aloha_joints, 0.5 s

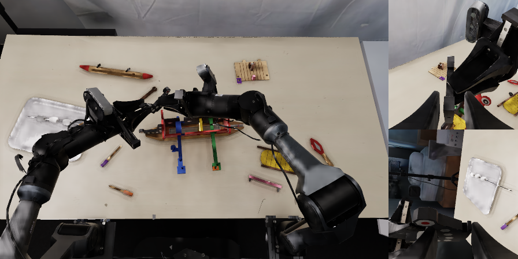R joints 27 99 -70 88 48 -25, 319 60 279, 19 93 -32, 13 -35 -93, 31. L joints -4 66 -42 -87 47 94, 293 113 310, 58 -77 -25, -77 -62 14, 20. Camera 7 2 933, 34 -2 -94, 0 -100 2
[-0.067, 1.155, -0.740, -1.527, 0.828, 1.639, 0.21, 0.478, 1.724, -1.218, 1.528, 0.842, -0.439, 0.32]

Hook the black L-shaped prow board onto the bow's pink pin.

[-0.070, 1.167, -0.746, -1.539, 0.821, 1.660, 0.00, 0.478, 1.724, -1.218, 1.528, 0.841, -0.439, 0.00]
